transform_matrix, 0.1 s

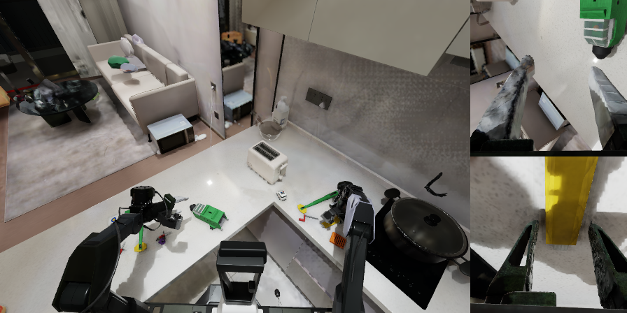R 447 -498 21, 4 -15 -99, 92 40 -3, 41. L 362 244 248, 61 -52 -61, -52 33 -79, 52. Camera -50 2 966, 70 3 -72, 4 -100 0
right matrix: -0.395 0.918 0.036 0.447 0.906 0.396 -0.149 -0.498 -0.151 -0.026 -0.988 0.021; gripper: 0.041
left matrix: -0.605 -0.516 0.606 0.362 -0.793 0.325 -0.515 0.244 0.069 -0.792 -0.606 0.248; gripper: 0.052

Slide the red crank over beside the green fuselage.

right matrix: -0.382 0.923 0.046 0.446 0.911 0.385 -0.151 -0.494 -0.157 -0.015 -0.987 0.047
left gripper: 0.053
